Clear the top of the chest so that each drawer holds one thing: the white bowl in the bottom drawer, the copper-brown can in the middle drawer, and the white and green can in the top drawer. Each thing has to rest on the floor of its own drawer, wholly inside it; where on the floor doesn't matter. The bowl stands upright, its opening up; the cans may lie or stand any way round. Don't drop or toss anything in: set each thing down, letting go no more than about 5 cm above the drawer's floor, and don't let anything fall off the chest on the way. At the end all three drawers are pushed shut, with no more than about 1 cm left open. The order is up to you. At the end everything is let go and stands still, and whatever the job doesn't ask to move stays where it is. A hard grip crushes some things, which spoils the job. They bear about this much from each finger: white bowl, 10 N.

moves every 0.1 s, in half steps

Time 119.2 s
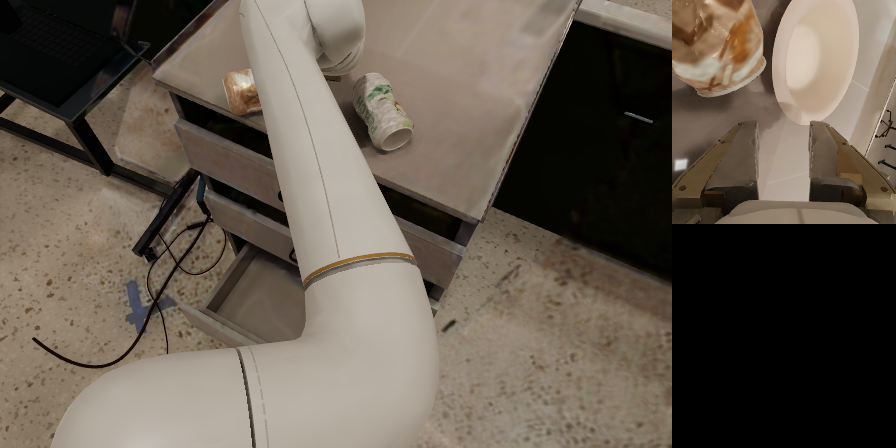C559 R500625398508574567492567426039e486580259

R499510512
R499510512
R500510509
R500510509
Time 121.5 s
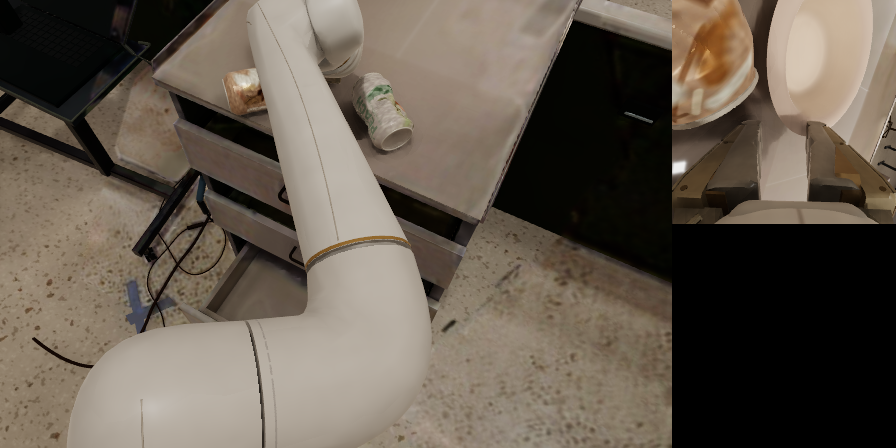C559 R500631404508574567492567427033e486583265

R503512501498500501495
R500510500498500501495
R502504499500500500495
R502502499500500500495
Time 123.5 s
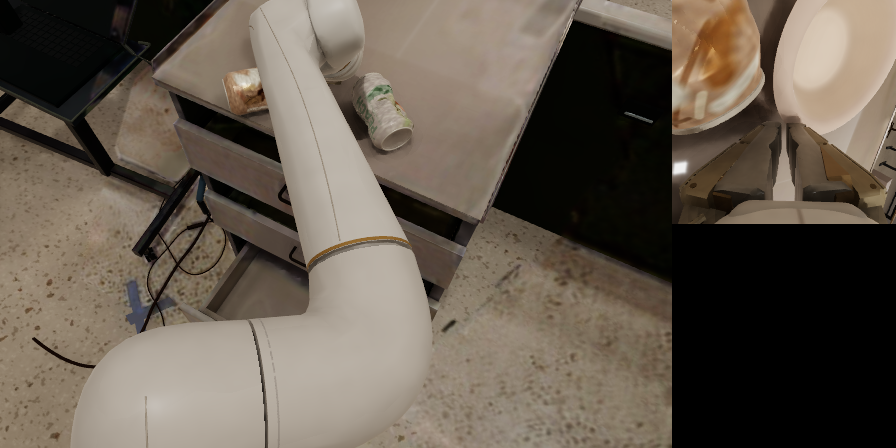C559 R500633404507574567492567426008e486584265

R501490493500500500537
R497482490500498500523
R493478488500494500505
R493474488500494500500
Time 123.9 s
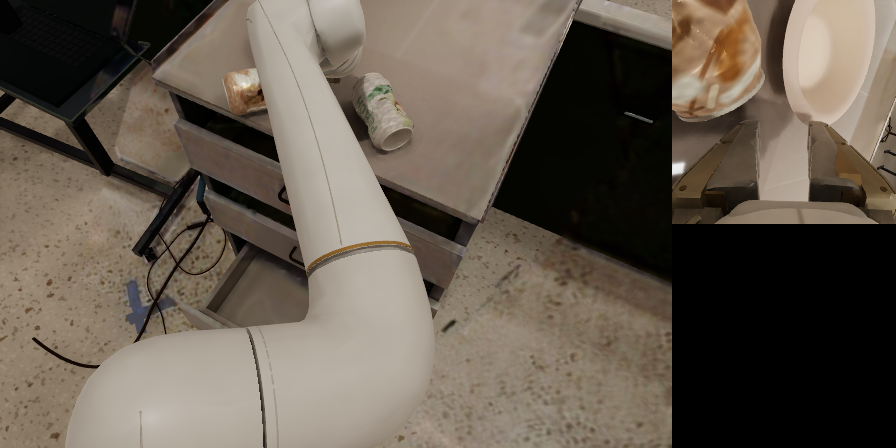C559 R499629402506574567494567426037e486583263

R496472488500496500500
R493472488500494500500
R495472487500494500500
R498480492
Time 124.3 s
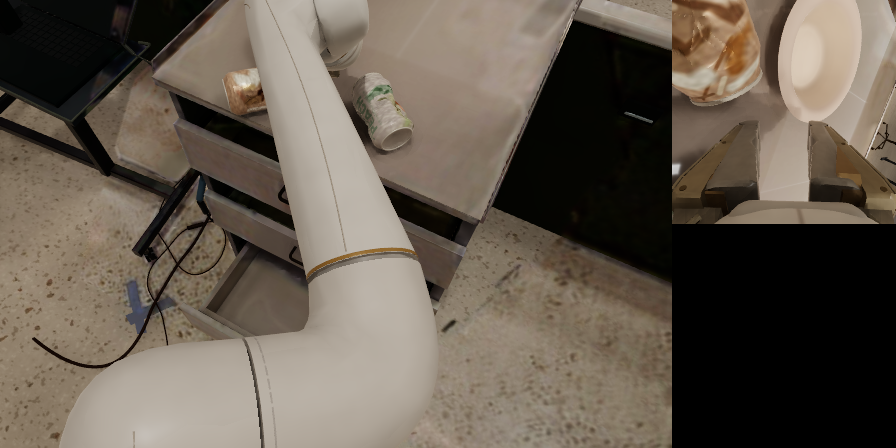C559 R498624400503574567497567426037e487582261

R495486498500482500500
R492490502500466500500
R497496504501464502500
R497498506501464502500
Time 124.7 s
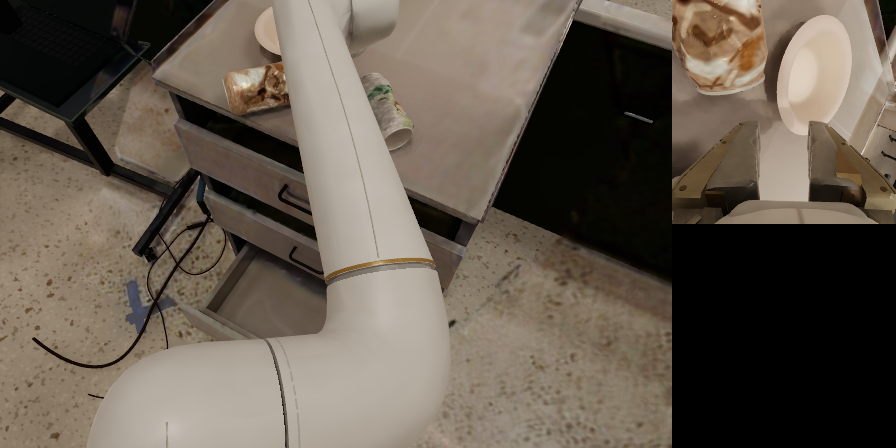C559 R496621400487574566516567428037e489585262

R497500506498470501500
R498502508498476501500
R495502507501478502500
R497504506501486502500
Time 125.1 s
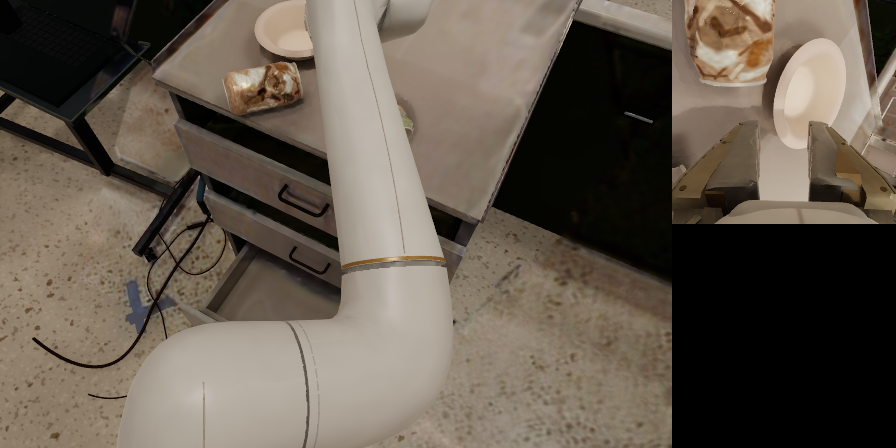C559 R495621401475574562529567432037e491591267

R502504504
hold
hold
hold
R497510506
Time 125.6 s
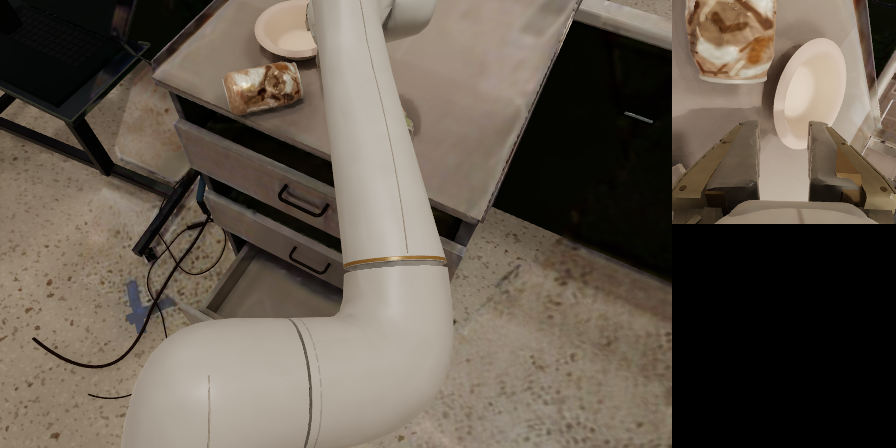C559 R495621401474574562529567432037e492592268

R495516512
R492518515
R491516516
R492514515
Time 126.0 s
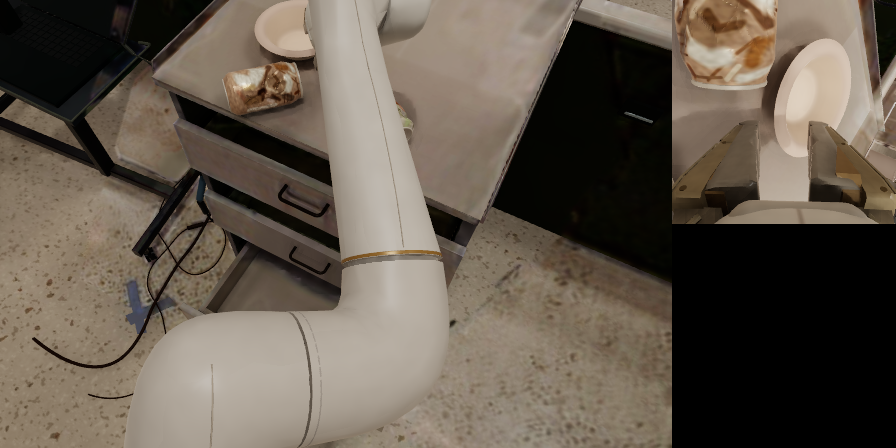C559 R494624403474574562529567432037e491593270

R493512513
R495512512
R495512512
R495512512
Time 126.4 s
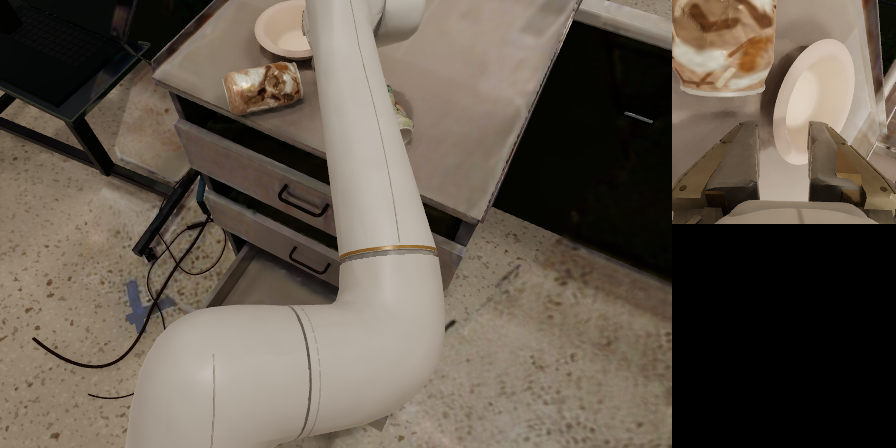C559 R493627405474574562529567432037e491594272

R496508509
R496508509
R496508509
R496508509
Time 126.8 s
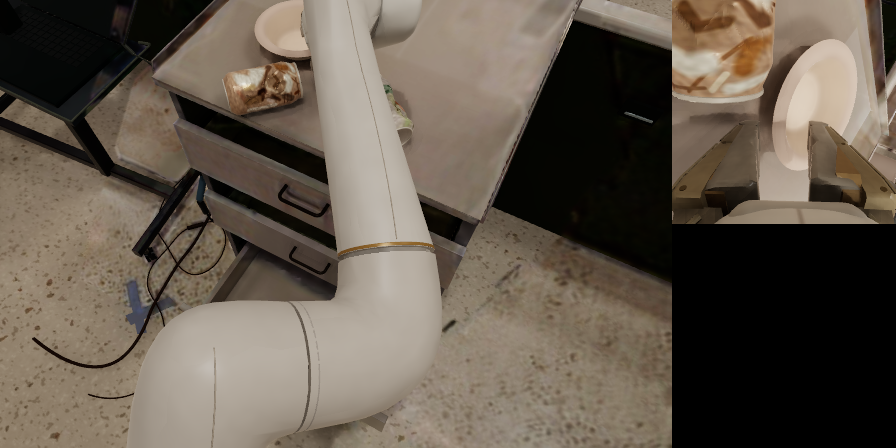C559 R492628407474574562529567432037e491595273

R498506508
R498506508
R496506509
R496508509
